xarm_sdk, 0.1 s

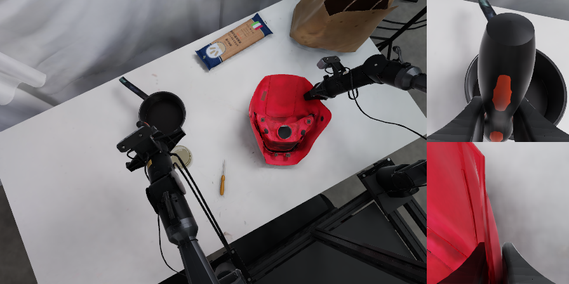R 356 -222 71, 25 46 -85, -8 -87 -49, 8. L 447 283 225, 75 -6 -66, 7 -99 16, 19. Camera 233 214 896, 17 -9 -98, -49 -87 0
right.set_servo_cartesian([356.1, -221.8, 71.3, -149.8, -10.3, -11.1])
right.set_gripper_position(64)
left.set_servo_cartesian([446.9, 282.7, 225.5, 166.4, -47.6, 13.9])
left.set_gripper_position(160)

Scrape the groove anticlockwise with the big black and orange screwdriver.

right.set_servo_cartesian([356.0, -222.0, 71.3, -149.8, -10.2, -11.2])
right.set_gripper_position(0)
left.set_servo_cartesian([485.9, 294.3, 229.9, 159.7, -42.5, 22.2])
left.set_gripper_position(0)
